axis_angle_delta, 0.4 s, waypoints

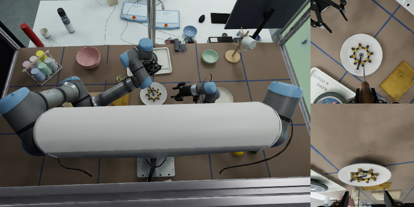R 436 -145 142, 21 73 -65, -96 27 0, 69. L 515 39 293, 0 0 -100, -62 79 1, 25. Camera -165 23 1438, 37 -2 -93, -4 -100 1

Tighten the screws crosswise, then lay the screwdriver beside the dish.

right position: 0.1 -0.1 0.0; rotation: -0.81 -0.04 0.59 0.1; gripper: 7.0
left position: -0.1 -0.2 0.2; rotation: 0.00 0.00 1.00 52.3; gripper: 0.0
